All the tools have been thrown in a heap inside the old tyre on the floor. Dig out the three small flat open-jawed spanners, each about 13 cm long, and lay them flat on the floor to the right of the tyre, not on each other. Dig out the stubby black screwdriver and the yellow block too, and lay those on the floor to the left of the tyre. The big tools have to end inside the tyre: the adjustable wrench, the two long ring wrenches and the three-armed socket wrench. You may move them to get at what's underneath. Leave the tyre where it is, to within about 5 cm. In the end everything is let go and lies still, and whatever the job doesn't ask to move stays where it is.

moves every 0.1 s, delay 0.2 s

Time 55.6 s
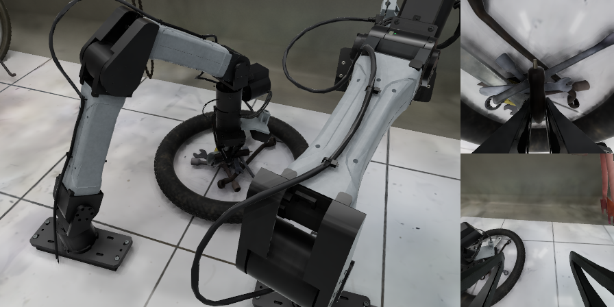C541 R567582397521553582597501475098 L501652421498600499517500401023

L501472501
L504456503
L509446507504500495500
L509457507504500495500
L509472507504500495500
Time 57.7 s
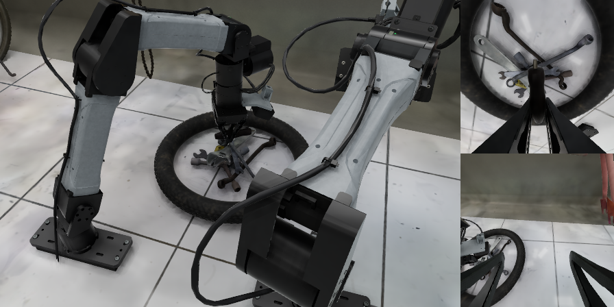C541 R567582397521553582597501475098 L500636424499600501519501402023

L456507518498483503500
L468508510498488503500
L469509510497488503500
L466509512497487502500
L458509517497484502500
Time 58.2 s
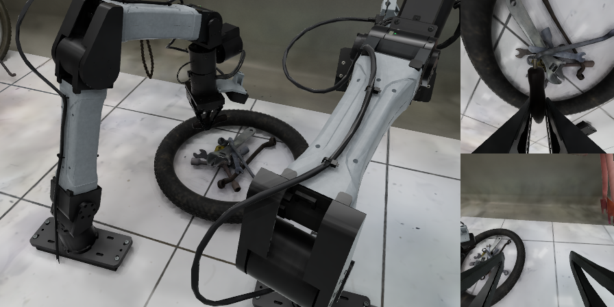C541 R567582397521553582597501475098 L486635432499600500537501407023

L468508511498487502500
L469507510498487502500
L466508511497486502500
L460508515497484502500
L468508510497487502500
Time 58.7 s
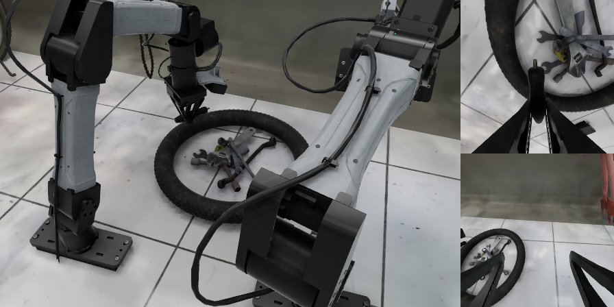C541 R567582397521553582597501475098 L474635439498600500553501415023

L470508510497488502500
L468508512497487502500
L461508516497484502500
L470508514497487502500
L472511515497488502500
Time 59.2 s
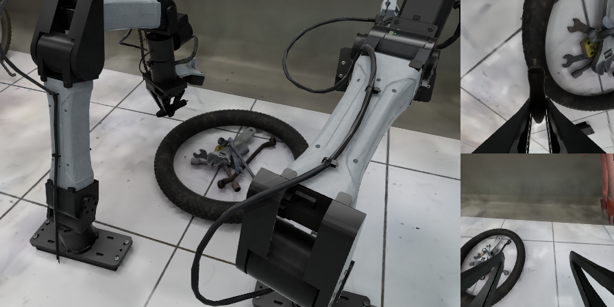C541 R567582397521553582597501475098 L459634446498600499568500427023

L470516517496487502500
L463520519495484502500
L471520514495487502500
L478531510495490502500
L482541509495492502500
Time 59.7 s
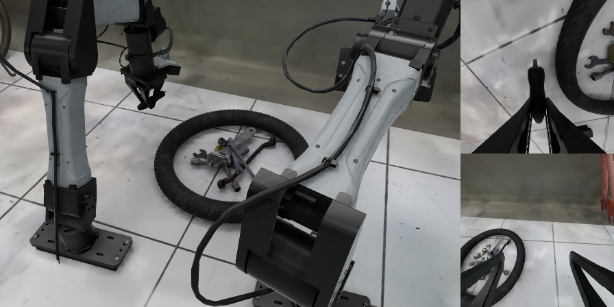C541 R567582397521553582597501475098 L446634453498600499580501440023

L482549508494492501500
L482546499492493502500
L488545493491495502500
L494542492493497501500
L496543491493497501500
